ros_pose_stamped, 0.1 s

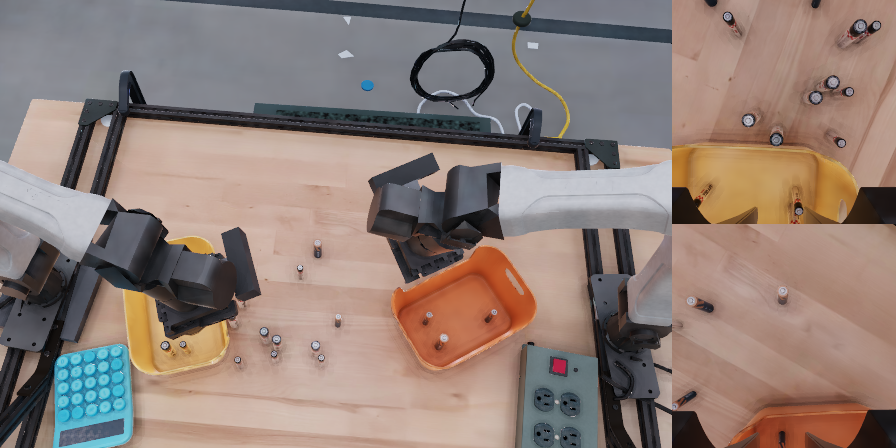R 46 -123 115, 30 17 -94, 50 -87 1, 38. L -50 209 93, 8 -26 -96, -93 -36 2, 39. Camera -307 -7 967, 44 1 -90, 7 -100 2
right_pose: {position: {x: 0.0460, y: -0.1231, z: 0.1152}, orientation: {x: -0.951, y: -0.253, z: -0.170, w: 0.042}}
right_gripper: {position: 0.0380}
left_pose: {position: {x: -0.0495, y: 0.2086, z: 0.0930}, orientation: {x: 0.816, y: -0.561, z: 0.109, w: 0.085}}
left_gripper: {position: 0.0387}

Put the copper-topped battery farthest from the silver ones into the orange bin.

right_pose: {position: {x: 0.0700, y: -0.1092, z: 0.1189}, orientation: {x: -0.947, y: -0.274, z: -0.163, w: 0.042}}
right_gripper: {position: 0.0378}
left_pose: {position: {x: -0.0404, y: 0.2029, z: 0.0892}, orientation: {x: 0.830, y: -0.548, z: 0.080, w: 0.061}}
left_gripper: {position: 0.0382}
